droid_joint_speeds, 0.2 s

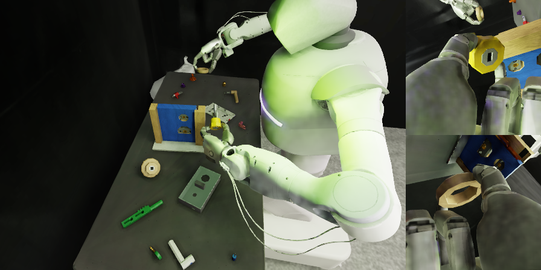R joints 130 -97 -49 111 -69 10 0, 413 -322 215, 17 58 -80, -94 35 5, 57, tips -57 -56 202, -56 -127 201, -29 -73 101, -9 -76 96, 11 -84 87. L joints 69 -78 -6 120 -38 -8 10, 346 91 213, -11 -97 -23, 92 -1 -39, 42, tips -48 71 197, -48 124 197, -23 80 98, -2 81 92, 15 86 84. Camera 364 727 826, 4 -70 -72, -100 -5 0

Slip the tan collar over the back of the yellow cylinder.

[0.03, 0.04, 0.01, 0.05, 0.09, -0.02, 0.02, 0.84, 0.000, 0.000, 0.000, 0.000, 0.000, 0.000, 0.000, 0.000, 0.000, 0.000, 0.000, 0.000, 0.000, 0.000, 0.000, 0.03, 0.08, 0.05, -0.10, 0.17, 0.13, 0.03, 1.00, 0.000, 0.000, 0.000, 0.000, 0.000, 0.000, 0.000, 0.000, 0.000, 0.000, 0.000, 0.000, 0.000, 0.000, 0.000]
